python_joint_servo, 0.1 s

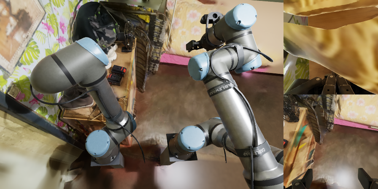R joints -72 -54 -112 -77 84 14, 375 -276 429, 48 2 -88, 3 -100 -1, 87. L joints -51 -110 -119 -44 94 43, 458 441 17, -6 1 -100, -8 -100 0, 0. Camera -169 31 988, 48 -3 -87, -5 -100 1
right.servo_j([-1.259, -0.946, -1.952, -1.353, 1.468, 0.250])
right.gripper.move(0.087)
left.servo_j([-0.895, -1.922, -2.072, -0.766, 1.635, 0.756])
left.gripper.move(0.000)

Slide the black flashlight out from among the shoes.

left.servo_j([-0.918, -1.907, -2.094, -0.760, 1.635, 0.734])
